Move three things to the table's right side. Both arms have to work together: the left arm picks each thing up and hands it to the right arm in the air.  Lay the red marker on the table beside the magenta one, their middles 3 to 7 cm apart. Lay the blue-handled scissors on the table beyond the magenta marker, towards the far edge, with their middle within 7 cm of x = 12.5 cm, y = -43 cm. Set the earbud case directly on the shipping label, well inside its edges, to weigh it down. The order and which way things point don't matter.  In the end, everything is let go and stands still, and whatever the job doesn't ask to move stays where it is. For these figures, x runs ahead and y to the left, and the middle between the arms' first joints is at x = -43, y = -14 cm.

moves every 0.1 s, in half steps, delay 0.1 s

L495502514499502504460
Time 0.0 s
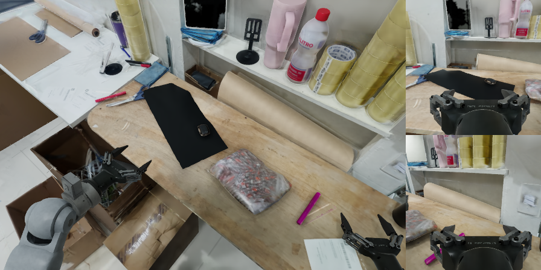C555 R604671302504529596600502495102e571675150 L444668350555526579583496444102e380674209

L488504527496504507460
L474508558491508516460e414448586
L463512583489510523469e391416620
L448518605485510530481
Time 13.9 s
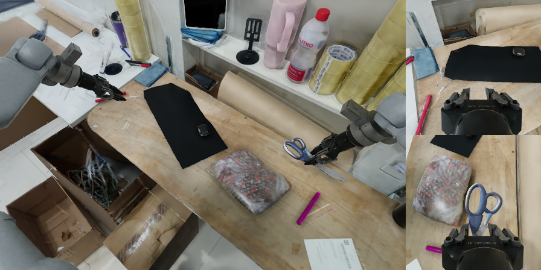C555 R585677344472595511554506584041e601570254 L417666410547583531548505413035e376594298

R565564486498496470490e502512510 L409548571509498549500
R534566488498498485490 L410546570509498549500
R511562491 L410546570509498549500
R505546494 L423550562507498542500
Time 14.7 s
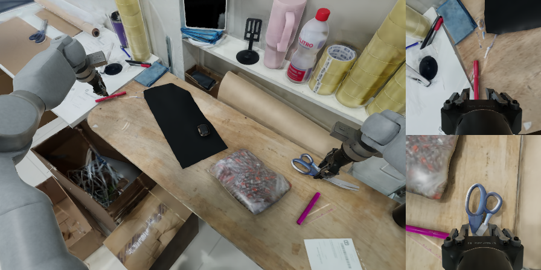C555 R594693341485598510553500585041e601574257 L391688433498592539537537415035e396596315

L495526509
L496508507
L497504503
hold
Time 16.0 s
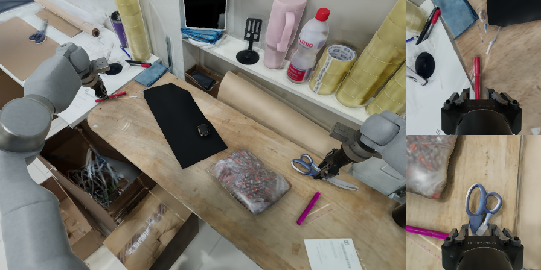C555 R594695341485598510553500585041e601575258 L390692435498592540538538416035e398601317

R500510500 L496510507
R500510500 L496508507500498500500
R501512499 L496502502
R503514500
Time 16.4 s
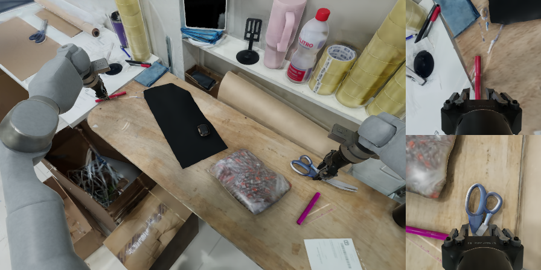C555 R594697341486599509553499585041e601576258 L389694436498592540539537416035e400603319

R501510499
R500506500
R500508500
R500512500
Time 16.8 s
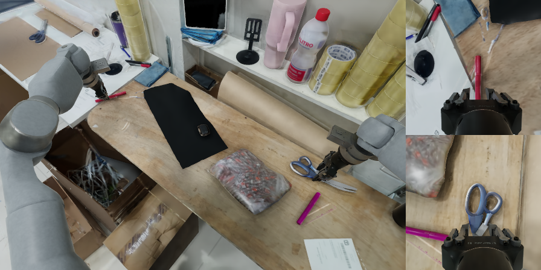C555 R594699341486599509553499585041e602577259 L389694436498592540539537416035e400603319

R500512500
R500500500
R500500500
hold
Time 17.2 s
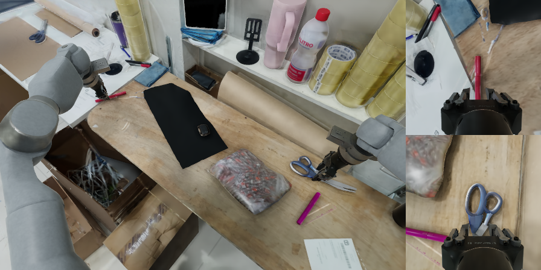C555 R594699342486599510553499585041e602577259 L389694436498592540539537416035e400603319

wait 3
L499504501
L500508503
L499512504
L502512504
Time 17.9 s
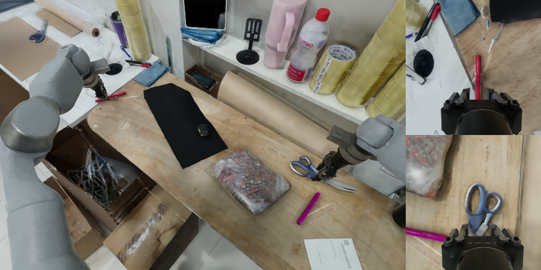C555 R594699342486599510553499585041e602577259 L389695436497592540539537416035e400604319

L499510504
L500508506
L500508506
L500510506
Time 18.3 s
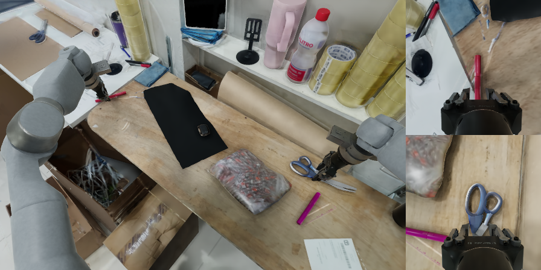C555 R594699342486599510553499585041e602577259 L389697437497592540539537416035e402606320

L500510506
L500510506
L500512506
L500500500
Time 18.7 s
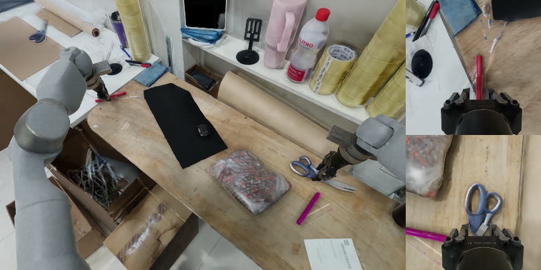C555 R594699342486599510553499585041e602577259 L389698439498591540540538416035e403608321

L500500500
hold
hold
hold
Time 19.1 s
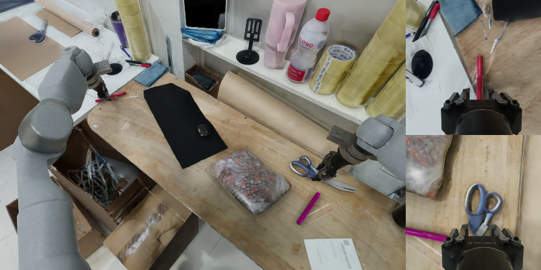C555 R594699342486599510553499585041e602577259 L389698438497592540540537416035e404609321

hold
hold
R500500500500500500518 L500506497501500501487
R500500500500500500518 L501508496501498501487
R500500500500500500516 L501510493499498501469
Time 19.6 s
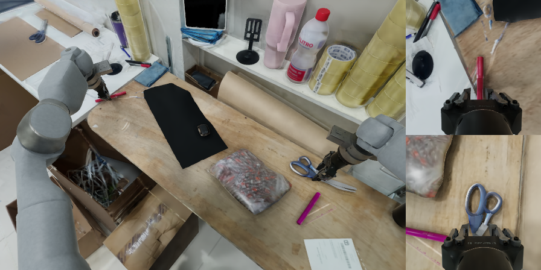C555 R594699342486599509553500585053e602577259 L389698438497591541540538417025e404609321

R501500501501500499505 L500508494499500501475
R501488501 L496504496499500501485
R501476499 L498504496500500500487
R497448500501500501482 L497494494500500500487
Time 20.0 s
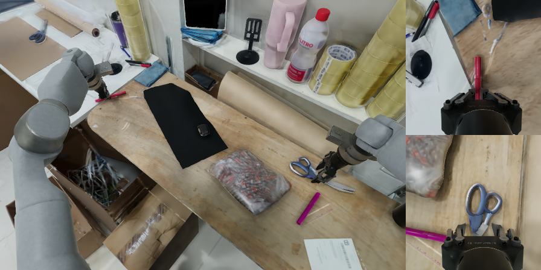C555 R594698342486599509553499585058e602576258 L390699438497591541540538417013e403607320

R494428503504498504482 L498482493499500501487
R471428511509494514488 L501458487499500499490
R445436515515488522500 L505438483500502497490
R413450520519482532500 L526436467502508489490
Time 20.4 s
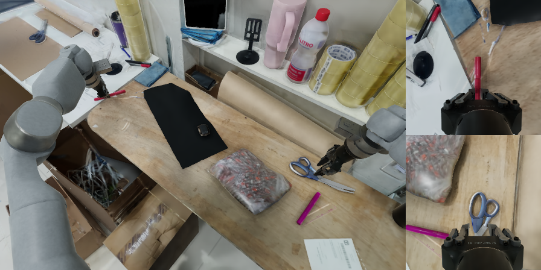C555 R588686343477596513548499587041e603573254 L390691436498591540540538417013e398602317

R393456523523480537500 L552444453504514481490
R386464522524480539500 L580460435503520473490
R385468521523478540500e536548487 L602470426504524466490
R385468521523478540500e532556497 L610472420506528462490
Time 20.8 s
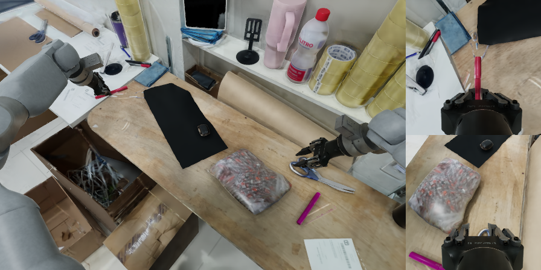C555 R566677348449583523535496594041e608578250 L403681425519588542537534413013e383594305

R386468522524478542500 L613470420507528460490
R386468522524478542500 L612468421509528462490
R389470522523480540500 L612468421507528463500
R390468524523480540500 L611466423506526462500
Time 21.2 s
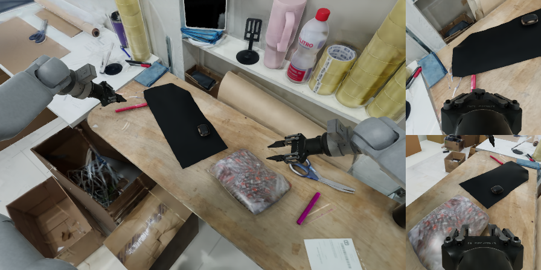C555 R542671352424559525522487597041e612588253 L424675409550576540528530409000e370598293

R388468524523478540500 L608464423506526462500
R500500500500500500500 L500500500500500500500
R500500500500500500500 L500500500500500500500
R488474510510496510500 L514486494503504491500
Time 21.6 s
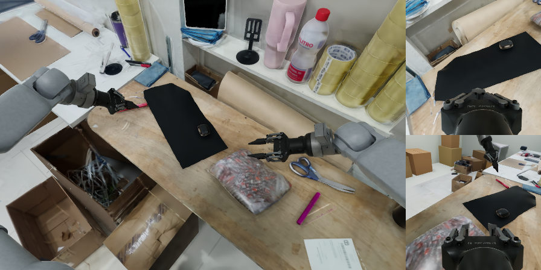C555 R533668354415548524517482597041e611595258 L434671403562569538524529407000e365601288

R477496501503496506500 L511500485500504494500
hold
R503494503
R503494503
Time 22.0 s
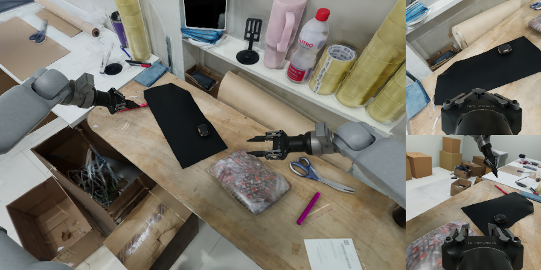C555 R530668354414545522516482597041e611596258 L435672401565567536523528407000e366601289

R503494503 L495502506499498504534
R501496501 L488506510496496510534
L473512524492492523527
L460520534490490531510
L453520544487488537500
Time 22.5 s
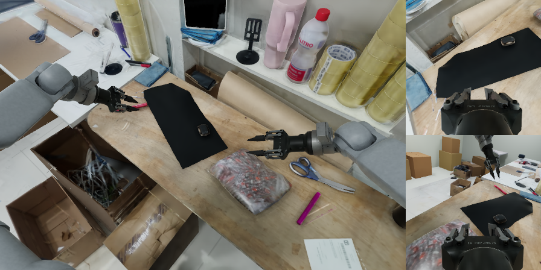C555 R530668354414545523516481597041e611595258 L431674405553577535523526406032e371597294

L444526546484486540500
L441528549484484543500
L437528550484484543500
L448534544487488537500
